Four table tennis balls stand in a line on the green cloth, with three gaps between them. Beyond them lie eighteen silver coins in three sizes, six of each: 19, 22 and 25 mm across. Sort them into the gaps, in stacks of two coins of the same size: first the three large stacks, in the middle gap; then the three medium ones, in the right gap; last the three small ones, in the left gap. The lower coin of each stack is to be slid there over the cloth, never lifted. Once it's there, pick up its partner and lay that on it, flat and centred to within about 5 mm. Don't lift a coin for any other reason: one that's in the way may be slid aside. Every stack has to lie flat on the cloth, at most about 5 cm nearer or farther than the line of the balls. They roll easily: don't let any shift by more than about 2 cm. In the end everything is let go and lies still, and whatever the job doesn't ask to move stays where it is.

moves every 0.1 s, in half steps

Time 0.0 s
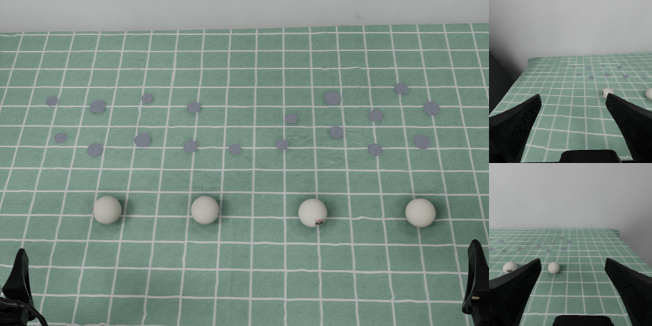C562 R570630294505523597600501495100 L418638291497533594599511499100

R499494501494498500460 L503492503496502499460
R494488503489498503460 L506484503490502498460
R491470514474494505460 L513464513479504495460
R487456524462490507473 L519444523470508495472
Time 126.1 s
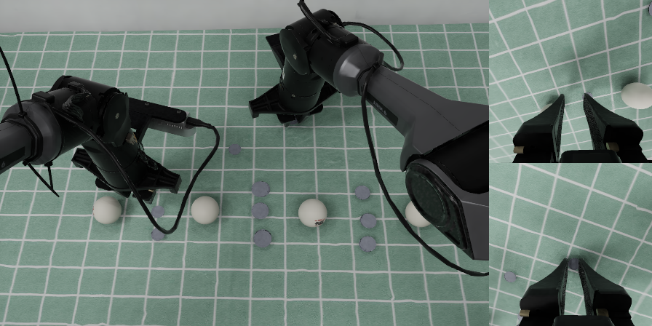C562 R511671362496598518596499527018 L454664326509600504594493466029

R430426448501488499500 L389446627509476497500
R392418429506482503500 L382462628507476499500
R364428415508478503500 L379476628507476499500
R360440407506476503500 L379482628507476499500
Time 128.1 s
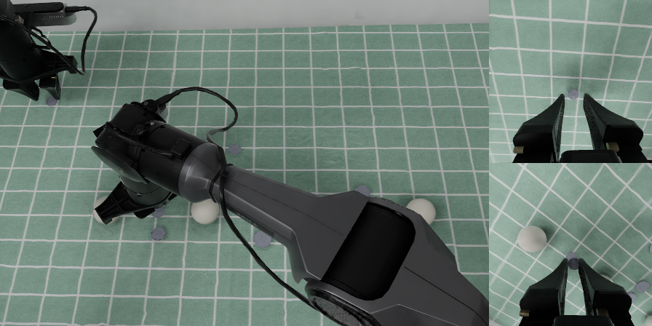C562 R460665324490598517583499555018 L413667369507599511600493496029

R496490499 L500494500
R496492499 L501496501
R497494500 L501496501
R499494501
R499496501
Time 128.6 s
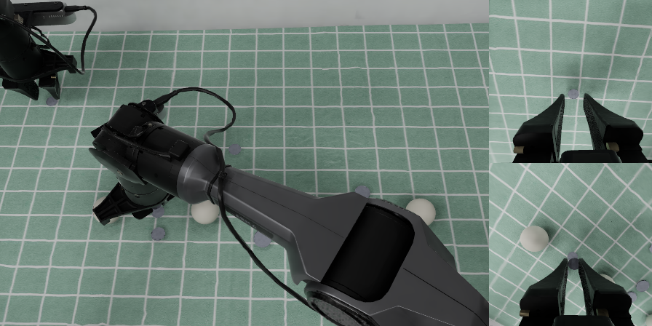C562 R459664324490598517583499556018 L413666370507599512600493496029

R500496500
R500496500
hold
hold
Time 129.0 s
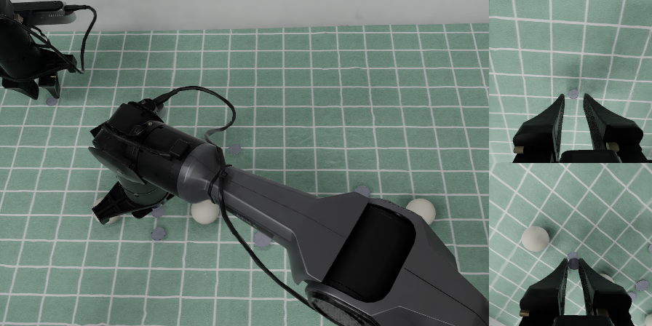C562 R459664324490598517583499556018 L413666370507599512600493496029

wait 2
R500512497
R499524496
R497534497
R497544497500500500490
R499544499500500500504
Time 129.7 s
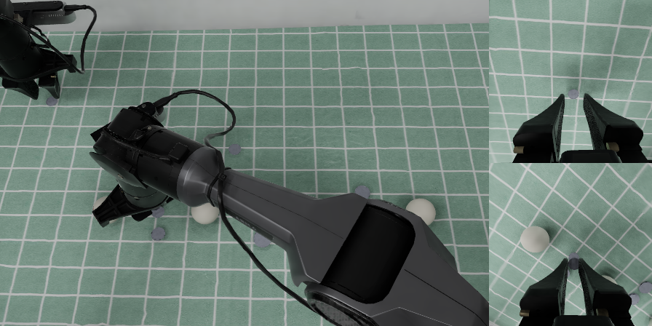C562 R459666323489598518583499555018 L413666370507599512600493496029

R500542497
R500532497
R500526497
R501522499499498499490
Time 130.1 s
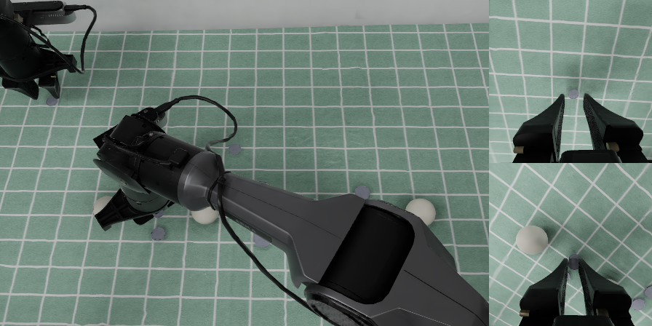C562 R459668323489598518583499555018 L413666370507599512600493496029

R501522499
R501520499499500499504
R500512500
R500506500
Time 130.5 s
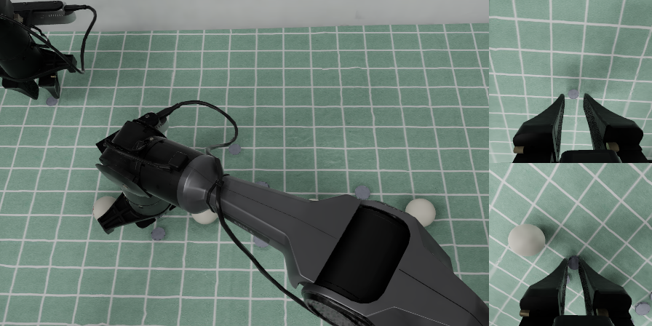C562 R459670323490598518583499555018 L413666370507599512600493496029

hold
hold
hold
R500498500500500500514
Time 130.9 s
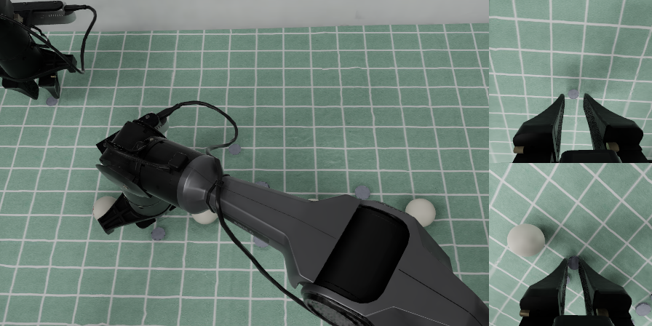C562 R459671323490598517583499555018 L413666370507599512600493496029

R500498500500500500512
R500498500500500500506
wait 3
R501486501
R503476503
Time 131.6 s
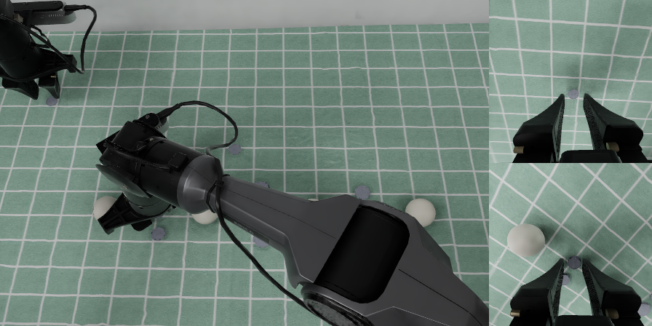C562 R459671323490598517583499555030 L413666370507599512600493496029

R524460522500504500500
R543446542500508500500
R577446570501514501500
R605454596501520501500
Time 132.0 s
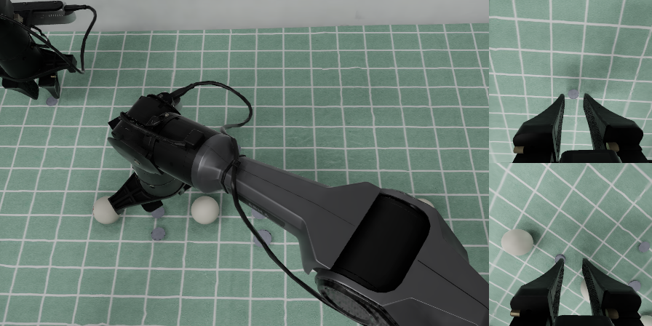C562 R464665327491598518585498553030 L413666370507599512600493496029

R614476601501522501507
R609494598501520501507
R585510576500516503500
R566518559501512504500
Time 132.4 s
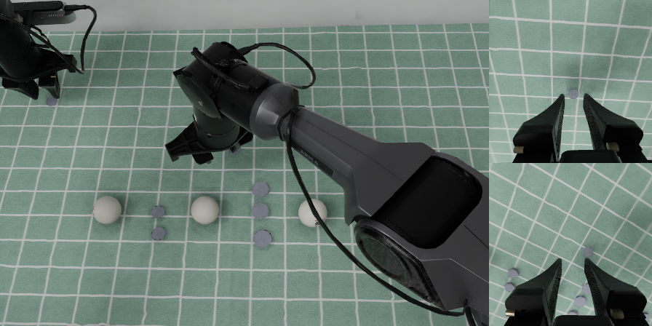C562 R482664344494598520591497541036 L413666370507599512600493496029

R539520535501506504500
R521520519
R507514510
R501512504
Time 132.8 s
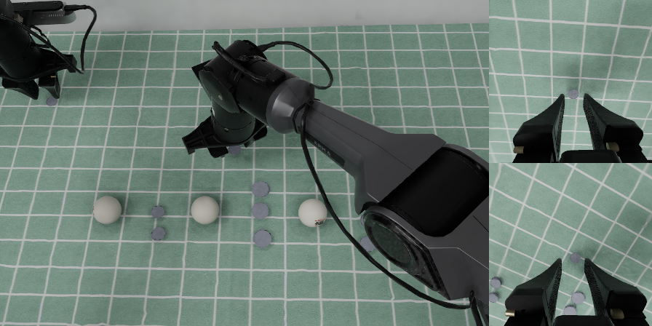C562 R487667349493598521592498539036 L413666370507599512600493496029

R503514503
R504520501
R504524501
R504526501
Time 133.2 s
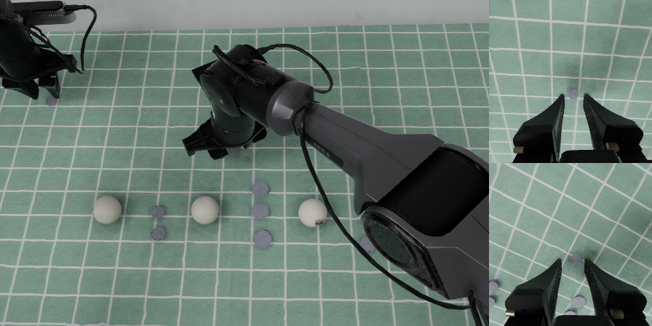C562 R487669349493597521592499539036 L413666370507599512600493496029

R506524500
R506520500
R506514500
R504510501
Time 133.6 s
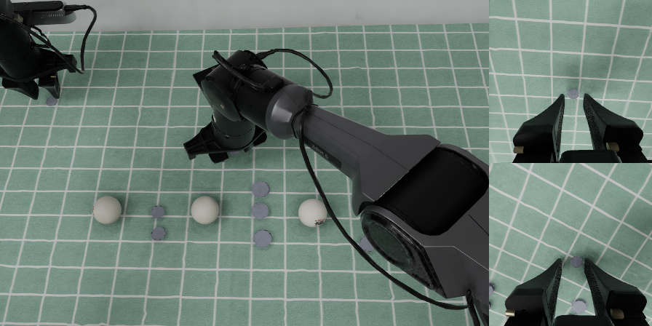C562 R487671349492597521592499539036 L413666370507599512600493496029

R506508503
R506508503
R504506501
R504506501
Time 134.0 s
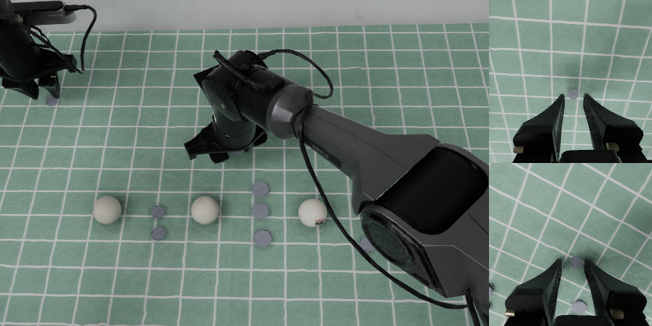C562 R487672349492598521592499539036 L413666370507599512600493496029

R504504501
R503504500
R504504499
R504504499
R501504499
R501504499
R503504500
R501504499
R501504499
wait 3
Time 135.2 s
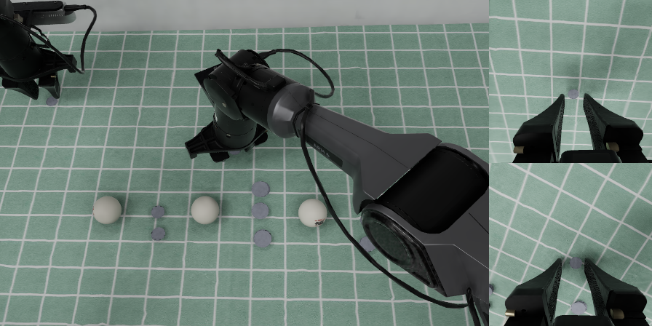C562 R487672349492597521592499539036 L413666370507599512600493496029

R501502499499500499477 L500510497
R501502499499500499477 L500520494
R504502499499500499489 L500528494
R504502499499500499495 L501532496
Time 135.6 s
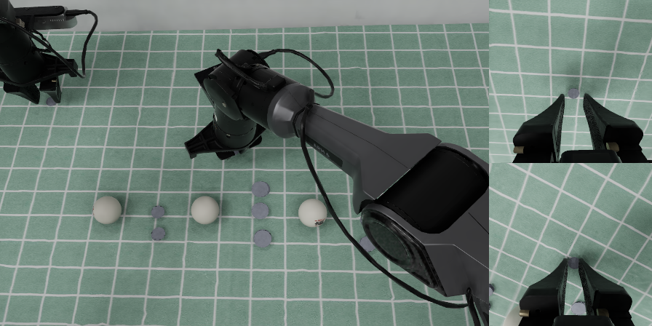C562 R487672349492597521592500539019 L413668369507599511600493496029

R504502499499500499495 L500528500
R504502499499500499495 L500526500
R501502499499500499505 L499520499
L500518497
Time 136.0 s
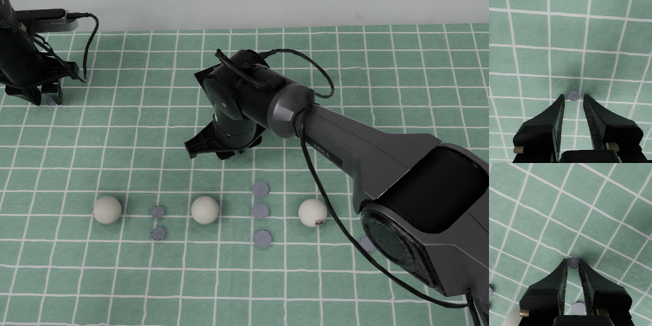C562 R487672349492597521592500539019 L413669369507599512600493496029

L500518497
L500516497
L500516497
L500514497
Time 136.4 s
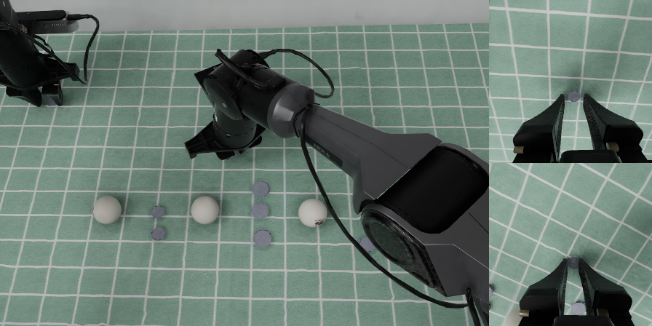C562 R487672349492597521592500539019 L413670369507599512600493496029

L500512497
L500508500
L500504500
hold
R494498497
R487494493
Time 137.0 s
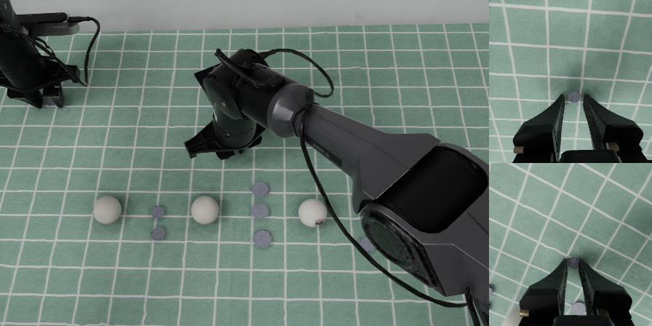C562 R487672349492598521592499539019 L413671368507599512600493496029

R469494485500496500500
R449494477501492501500
R431494466501490501500
R416494456501488501500
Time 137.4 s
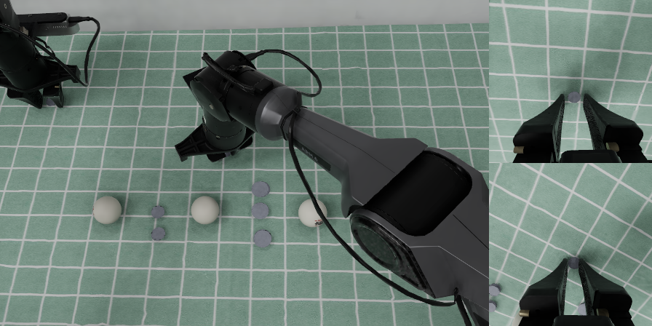C562 R482672347492598520591499542019 L413671368507599512600493496029

R412492449501488501500
R415492446500488503500
R422488448500488503500
R431490452500490503500
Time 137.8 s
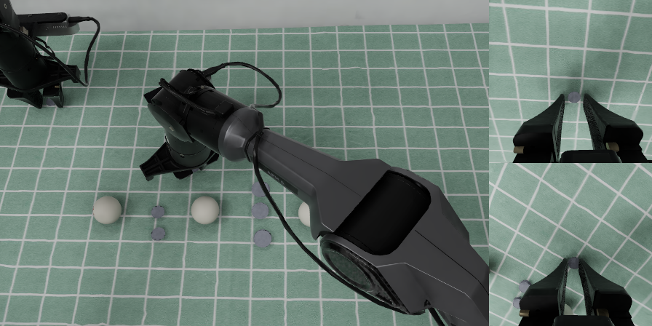C562 R470672341491598520588499548019 L413671368507599512600493496029

R441490457500492503500
R450488462500494503500
R457488467
R461492468501496501500
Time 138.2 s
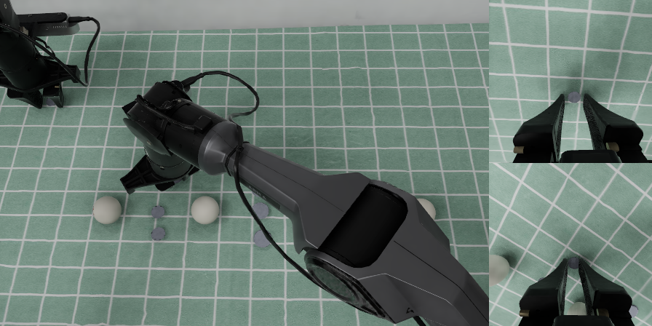C562 R464672337491598519586498550019 L413671368507599512600493496029

R465492473
R466492474
R472492477500496503500
R472492477
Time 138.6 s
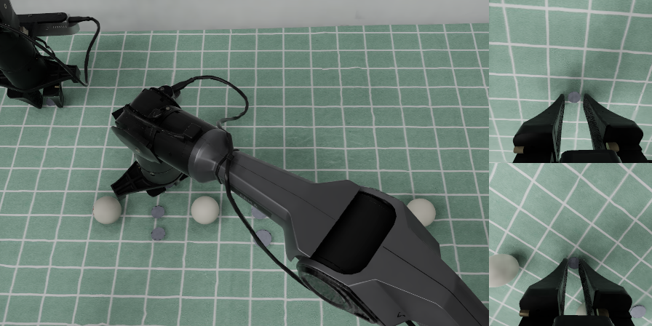C562 R462672335491598519586498551019 L413671368507599512600493496029

R471492476
R472492474
R476492476
R480492480
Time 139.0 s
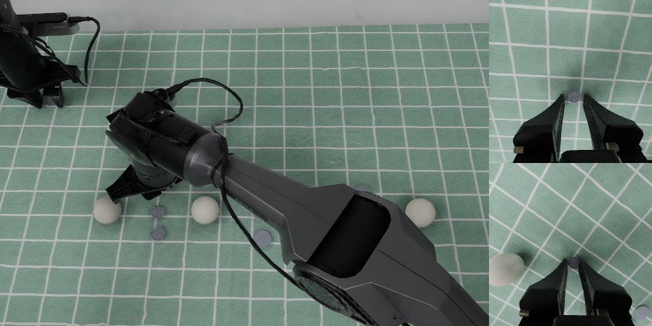C562 R460672334490598519585498552019 L413671368507599512600493496029

R483492483
R483492483
R500500500500500500500
R500500500
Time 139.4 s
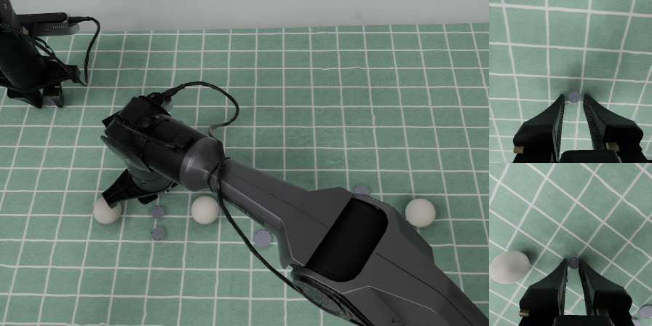C562 R459672332490598519585498552019 L413671368507599512600493496029

hold
hold
R503500503
R503500503
R503500503
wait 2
R501500501500500500514 L500500500500500500483
R501500501500500500511 L500500500500500500483
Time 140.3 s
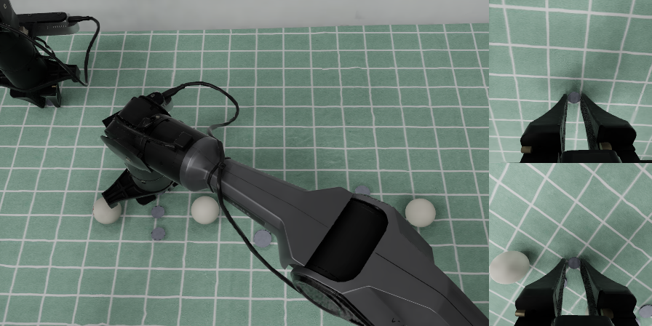C562 R459672332490598519585498552027 L413671369507599512600493496019

R500500500500500500505 L499500499500500500492
L500500497500500500494
L500500497500500500494
L500500497500500500493
R500488500 L500500497500500500504
R500476500
R518450516503502503500 L500488497
R533424532506506506500 L500476497
